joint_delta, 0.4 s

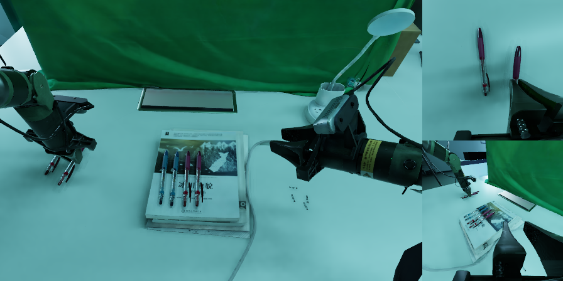R joints 14 85 -36 -69 -39 47, 335 -88 173, 57 72 -40, 78 -63 -1, 36. L joints 7 110 -73 -1 47 18, 388 358 31, 14 0 -99, -12 -99 -1, 8. Camera 5 53 518, 68 -2 -73, 2 -100 4

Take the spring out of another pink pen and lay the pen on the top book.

R500500500500500500501 L471391498475558675492
